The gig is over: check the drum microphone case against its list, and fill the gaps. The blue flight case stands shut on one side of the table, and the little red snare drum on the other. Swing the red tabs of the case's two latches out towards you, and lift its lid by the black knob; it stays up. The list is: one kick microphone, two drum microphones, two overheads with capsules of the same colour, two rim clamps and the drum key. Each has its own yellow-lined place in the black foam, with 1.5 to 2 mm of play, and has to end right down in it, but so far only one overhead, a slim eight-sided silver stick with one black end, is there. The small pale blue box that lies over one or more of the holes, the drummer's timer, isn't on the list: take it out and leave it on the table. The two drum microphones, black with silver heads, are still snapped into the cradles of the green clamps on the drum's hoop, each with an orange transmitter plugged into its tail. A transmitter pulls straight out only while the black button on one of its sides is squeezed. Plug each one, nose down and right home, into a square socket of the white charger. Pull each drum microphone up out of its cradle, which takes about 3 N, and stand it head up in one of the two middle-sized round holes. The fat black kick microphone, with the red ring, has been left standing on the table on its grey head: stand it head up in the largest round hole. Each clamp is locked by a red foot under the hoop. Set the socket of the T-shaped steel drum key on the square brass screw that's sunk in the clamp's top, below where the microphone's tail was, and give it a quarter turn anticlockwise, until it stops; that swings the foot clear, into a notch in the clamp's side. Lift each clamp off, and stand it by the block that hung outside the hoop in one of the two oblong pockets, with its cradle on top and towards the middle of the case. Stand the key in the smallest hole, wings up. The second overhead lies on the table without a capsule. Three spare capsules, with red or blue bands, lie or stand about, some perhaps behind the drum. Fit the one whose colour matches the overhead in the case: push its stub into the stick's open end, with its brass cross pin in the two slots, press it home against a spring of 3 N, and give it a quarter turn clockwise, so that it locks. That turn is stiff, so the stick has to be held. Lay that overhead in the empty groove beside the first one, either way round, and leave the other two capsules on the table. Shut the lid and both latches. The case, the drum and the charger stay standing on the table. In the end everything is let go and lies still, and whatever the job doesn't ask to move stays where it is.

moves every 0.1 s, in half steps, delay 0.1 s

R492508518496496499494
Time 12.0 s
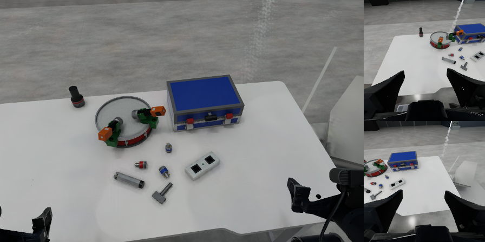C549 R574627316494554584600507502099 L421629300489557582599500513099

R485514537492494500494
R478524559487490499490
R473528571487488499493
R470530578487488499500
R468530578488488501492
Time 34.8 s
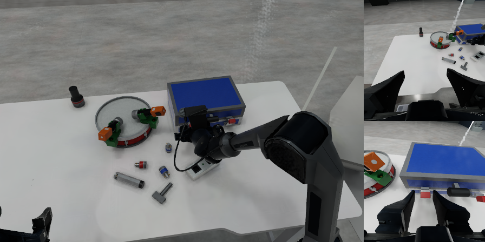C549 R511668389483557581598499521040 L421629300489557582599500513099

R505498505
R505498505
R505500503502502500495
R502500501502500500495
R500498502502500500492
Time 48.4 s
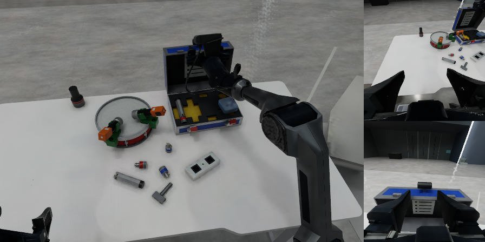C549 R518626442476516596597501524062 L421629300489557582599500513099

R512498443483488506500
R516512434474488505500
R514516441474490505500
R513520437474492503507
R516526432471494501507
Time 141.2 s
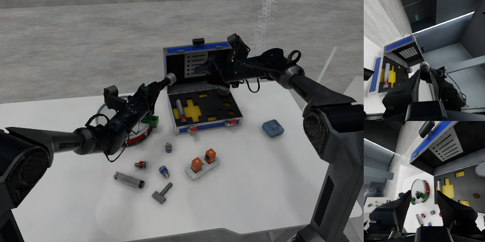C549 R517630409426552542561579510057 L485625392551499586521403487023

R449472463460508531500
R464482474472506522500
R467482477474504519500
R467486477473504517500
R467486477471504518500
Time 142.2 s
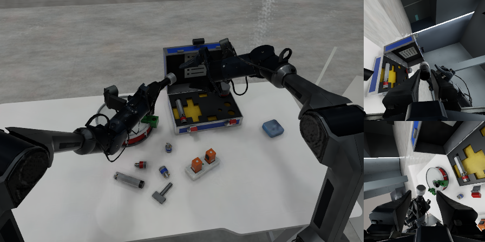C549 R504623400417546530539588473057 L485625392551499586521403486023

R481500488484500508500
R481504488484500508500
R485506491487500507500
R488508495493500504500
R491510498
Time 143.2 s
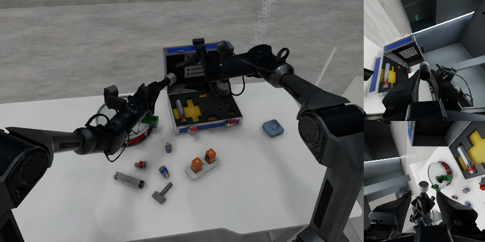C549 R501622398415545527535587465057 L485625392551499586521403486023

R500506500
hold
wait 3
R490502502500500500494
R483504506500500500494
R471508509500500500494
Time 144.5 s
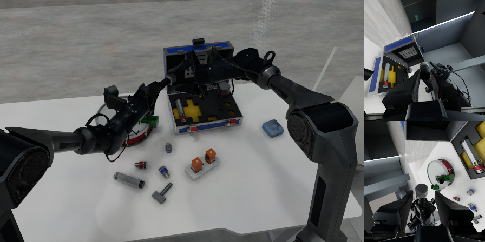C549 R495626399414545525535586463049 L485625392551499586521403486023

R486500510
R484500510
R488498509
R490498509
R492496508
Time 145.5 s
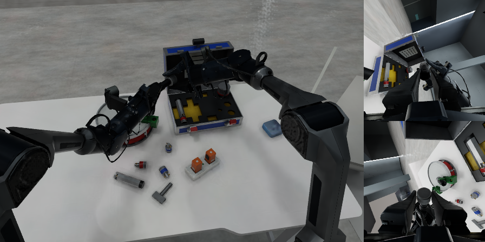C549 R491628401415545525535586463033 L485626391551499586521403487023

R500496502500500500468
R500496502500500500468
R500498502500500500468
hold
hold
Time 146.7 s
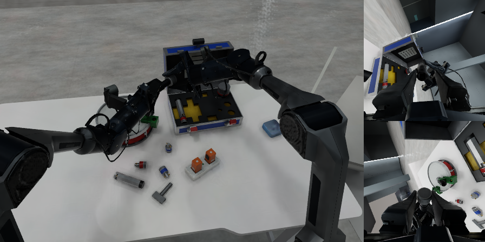C549 R491628401415546525535586463032 L485624392551498586521403485042

R500496500 L498508500
R500496500 L498508500
R500496500 L498508500
L500508500
L500508500
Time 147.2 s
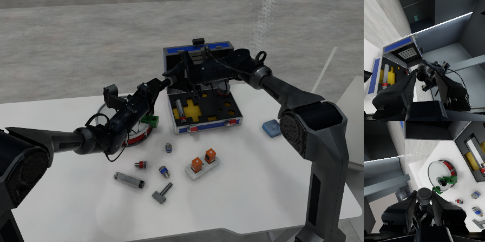C549 R491628401415546525535586463032 L484624392550498586521403485042

L500508500
L500506500
L500506500
L500506500
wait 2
L496502493
L493502487
R505498495501502498490 L484502471
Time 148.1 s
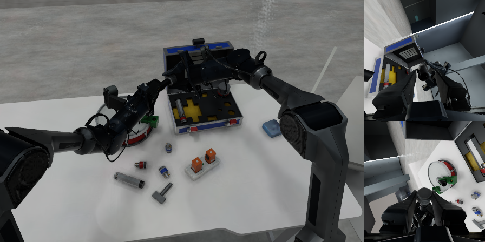C549 R491628401415546525535586463032 L484625391550500586522403487042

R510496491503502495490 L477498460
R525498483509506485490 L474498455501500496500
R538504478514508476490 L475496453500498494500
R548508477521512468490 L479506468495492489500
R551510481524512465490 L483514482492484484500
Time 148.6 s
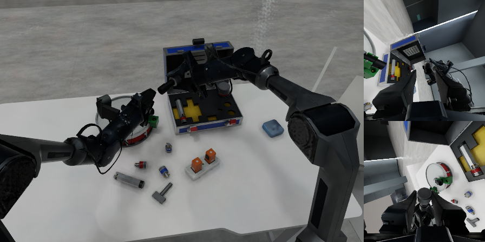C549 R495626398419551530542585468032 L480627383550502587522403490042

R551514489528512464490 L489524497486476479500
R551516497528512464490 L491532506481472476500
R549520504530510463490 L493542512479470476500
R547520506530510463490 L494550516478468477500
R548520508532508465490 L496548517478468477500
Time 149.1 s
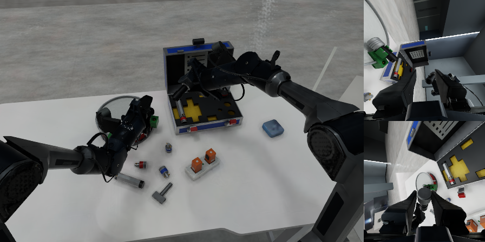C549 R505628396436562545562576483032 L479633382535507593508400504042

R548518510532506465490 L496548517478468477500
R547516515534504464490 L496550517476468477500
R546516517536504464490 L496554516474468478500
R546516517537502466490 L498554515474468478505
R544516520537500466490 L498556515473470476505
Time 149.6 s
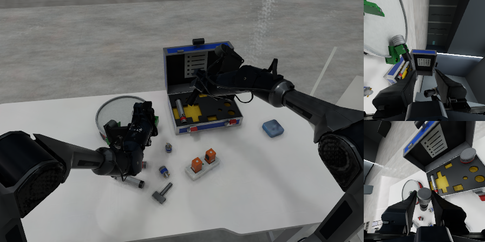C549 R515632397453564561580560498032 L478642385515518597488403520044

R545514522537496466490 L499554513476472477500
R545514523537494468490 L499552511476472479500
R545512523537492468490 L500542508481478484500
R547512523537490466490 L501532506485484489500
R550512524537488466490 L501520504493492496500
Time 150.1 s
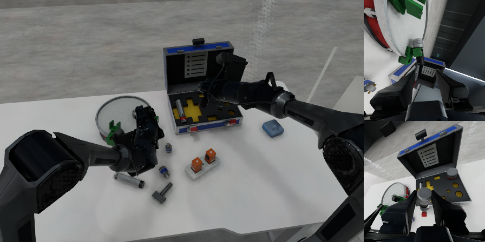C549 R524636401465559573592537514032 L477651387500532595469410531047

R548514527537486468490 L502514501
R547516529536482470490 L502510501
R545520530535478468490 L502508501
R543528532532474471490 L501506504
R542534535530472472490 L501506504
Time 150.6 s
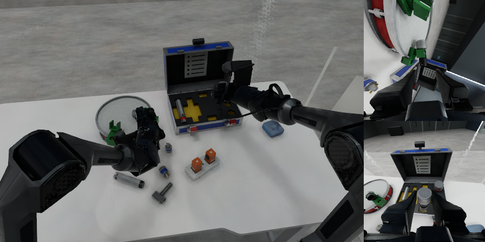C549 R535638407468548582595509531032 L477653387498534594467411532047

R536540542527468477490 L500504502
R531544550526464479490
R521544548521466484490
R510538545516470490490
R501530537511476495490
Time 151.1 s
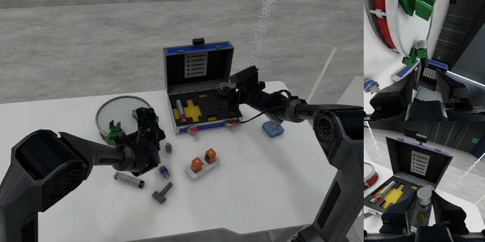C549 R544647417459540582585485550032 L478654387498535594468411532047

R498520525508484500490
R495522514505488503490
R494524510503492503490
R494524508503494503490
R495522505502494501490
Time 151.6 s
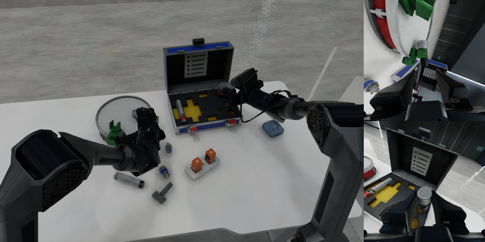C549 R544652421452537580580481557032 L478654387498535594467411532047

R498518507
R500512506
R499512502
R498516500
R498514500
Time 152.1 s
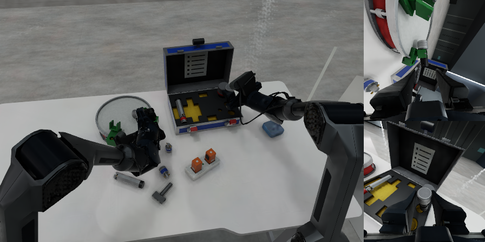C549 R544655422451537579578479558032 L478654387498535594467411532047

R498510500
R498506499
R498504499500500506490
R498504499500500506490
R498504499
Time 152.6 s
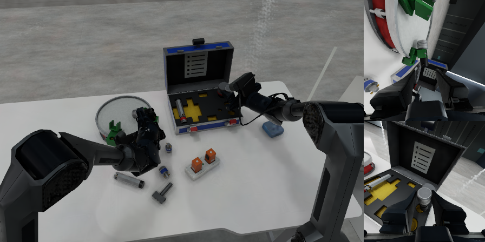C549 R544656422451537579579479558032 L478654387498534594467411532047

R500504498
R501504498
R501504498
R500504498
hold
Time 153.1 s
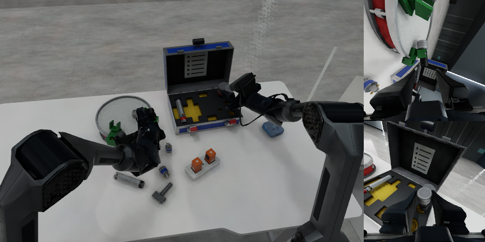C549 R544656422450536579579480558032 L478654387498534594467411532047

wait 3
R498504499
R495506497
R495512497
R495516497
R495516497
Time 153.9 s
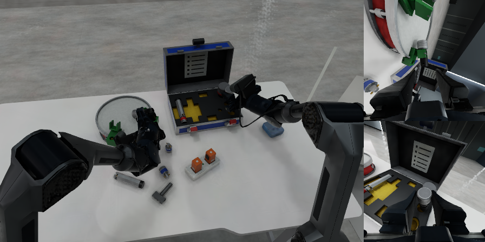C549 R544658422451536579580482558032 L478654387498534594467411532047

R493514498
R493510498
R493510496
R490510494
R488510493
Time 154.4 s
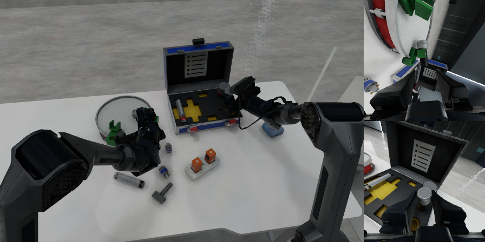C549 R544659422451535580580481557032 L478654387498534594467411532047

R488510493
R488508493
R491506496
R493504498
R493504496
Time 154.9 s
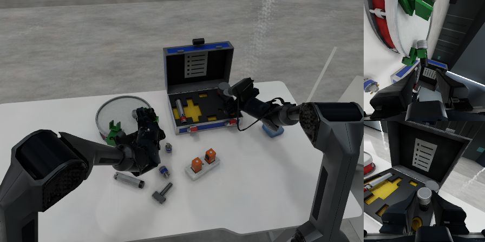C549 R543660421451535580580482557032 L478654387498534594467411532047

R493506496
R495508497
R500510498
R500510498
R500510500
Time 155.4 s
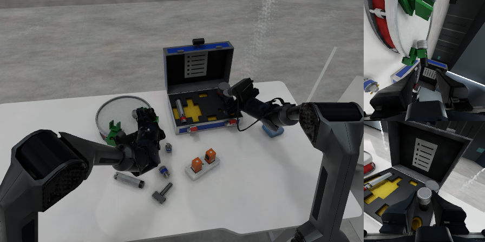C549 R543660421451535580580481557032 L478654387498534594467411532047

R500508500
R500508498
R500506498
R500508498
R500506498
R500506500
R500504498
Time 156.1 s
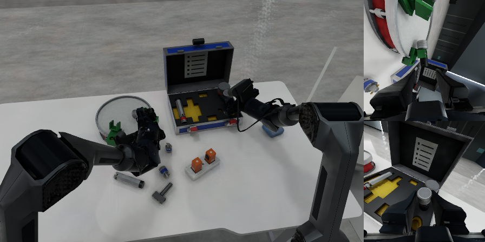C549 R543661421451535580579481558032 L478654387498534594467411532047

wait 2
R500504500499500502490
R498504500497502505490
R500504502494506508490
R503504503491510513490
R503504505489514515490
R506506507487516516490
R505506505489514515490
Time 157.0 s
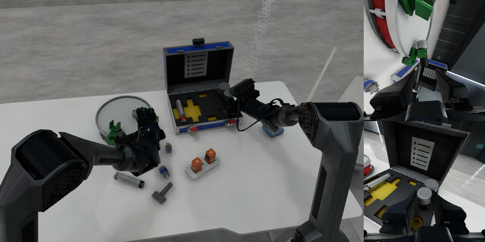C549 R544661422453535581583487554032 L478654387498534594467411532047

R505504505491514515490
R505502505491512515490
R507502504493512514490
R505500503495510512490
R505500503496508507490
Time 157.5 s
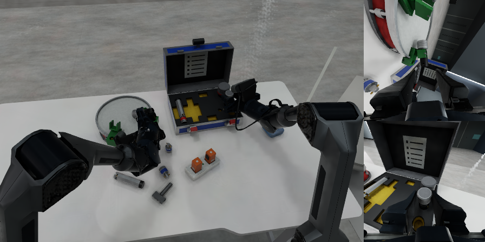C549 R545663423456536582588498548032 L478654387498534594467411532047

R502506501499504504490
R500512502
R500514502
R500514502
R500512502
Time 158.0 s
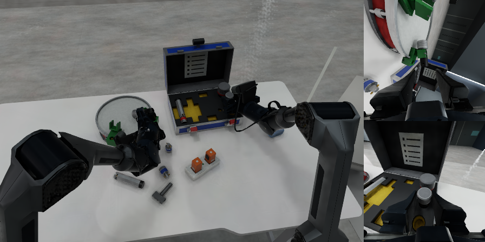C549 R545666423457536583589501546032 L478654387498534594467411532047

R500512502
R500506502
R500504502
R500506500
R500506500
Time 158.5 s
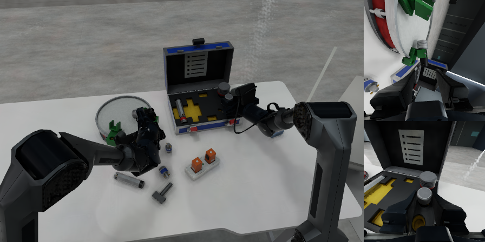C549 R545667423457535583589501546032 L478654387498534594467411532047

R500506500
R500506500
R500506500
R500506500
R500506500
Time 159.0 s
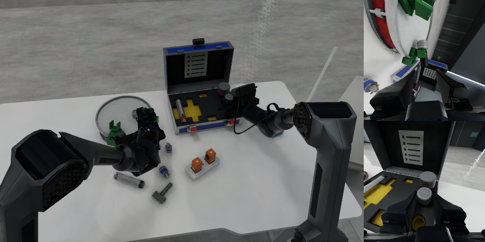C549 R545667423457535583589501546032 L478654387498534594467411532047

R500504500
R500506502
R500506500498502499514
R500504500498502499512
R500506500498500499510
R504498501
R505490503
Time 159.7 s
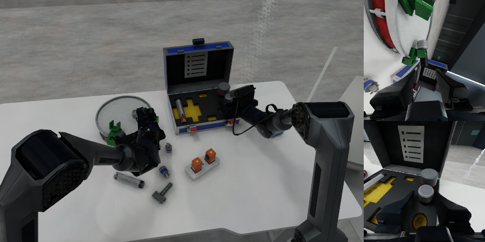C549 R545669423457536583589502546043 L478654387498534594467411532047

R503490503
R501490504
R500490502
R500490502
R500490502
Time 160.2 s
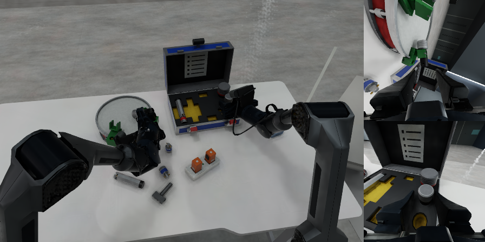C549 R545670422457537582589501546043 L478654387498534594467411532047

R500494502
R500496502
hold
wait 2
L497502511498500499500
L493506520495500497500
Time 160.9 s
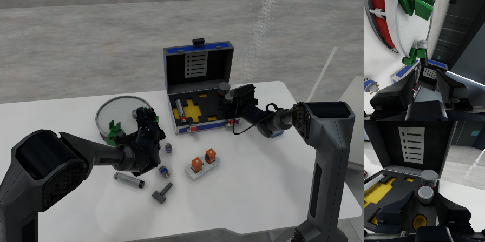C549 R545669423457536583589501546043 L478653388498534594467411532047

L493512531495500495493
L496518534493502496493
L500520531493502496500
L502518522493502498500
L503516518495502497500
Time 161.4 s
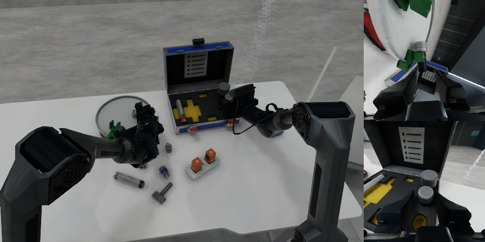C549 R545669423457536583589501546043 L476655394498536593465412533040

L502514516
L502514516
L502512516
L503512512
L502512510
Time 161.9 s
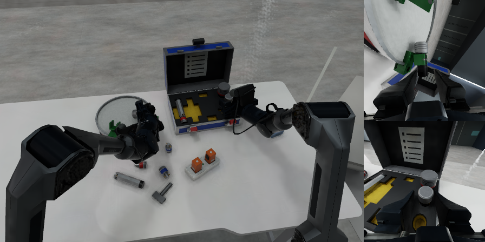C549 R545669423457536583589501546043 L476656397498536593465413533040

L502512510
L504510507
L503508503
L502506500496502499460
L502506500496502499460
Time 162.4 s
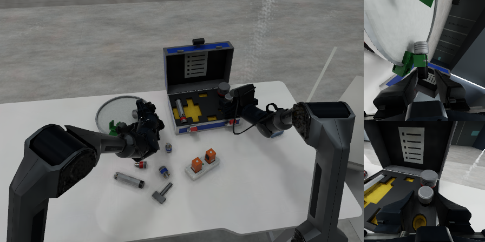C549 R545669423457536583589501546043 L476657399499536593464413533032

L502506500496502501476
L502506500496502501476
L502506500496500499476
L500506500
L500504498
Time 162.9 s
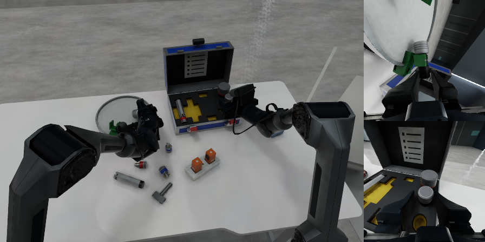C549 R545669423457536583589501546043 L477657399499537593465413534024

L500504498
L500504498
L500504498
L500504498
L500504498
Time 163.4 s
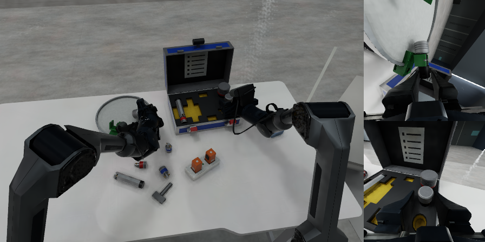C549 R545669423457536583589501546043 L477657399499537593465413535024

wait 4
L498496499
L496492499
L490480501
L484468502
L478458504
L473448507505498503490
L468438510509498504490
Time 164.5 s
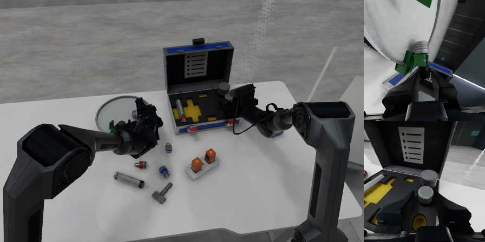C549 R545669423457536583589501546043 L476657398502542591464416540024

L462426514512496505490
L462424514516494504490
L466432513514494505490
L482452509511496503490
L489464507509498504490
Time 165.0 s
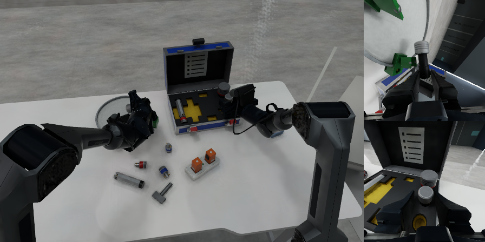C549 R545669423457536583589501546043 L472650399500542591464415539024

L493468506509498504490
L493468506509498504490
L493466506511498503490
L494466508511498503490
L493470506509498502490
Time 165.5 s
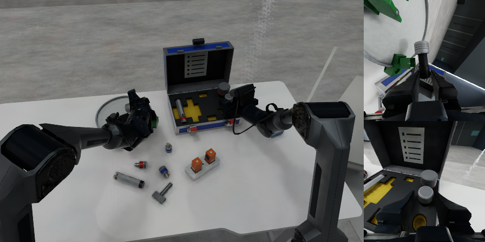C549 R545669423457536583589501546043 L471649399500541591464415539024

L495476505509500502490
L497484505507500502490
L499490504
L499496502
hold
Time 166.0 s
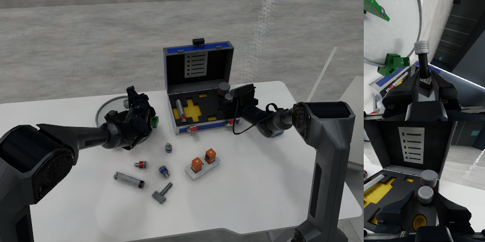C549 R545669423457536583589501546043 L471646400499538592465413536024

hold
R505494495 L508500498501504506490
R510488491 L514500497503510512490
R517478477 L523502494505518526490
R520472464 L529506491505524536490
R513466455498502499500 L532512488507526542490
